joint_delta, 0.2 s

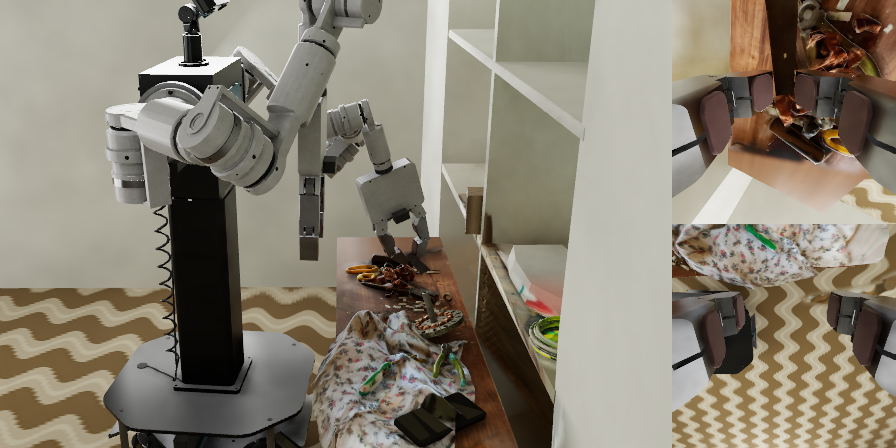R joints 2 45 49 -99 104 139 58, 331 -428 355, -2 -1 -100, 1 -100 1, 101. L joints -139 -100 165 -93 -30 122 -14, 519 169 85, 27 23 -94, -89 -32 -33, 22. Camera 514 -1776 889, -10 93 -34, 99 10 0

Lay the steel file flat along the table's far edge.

L506529506506554469639499
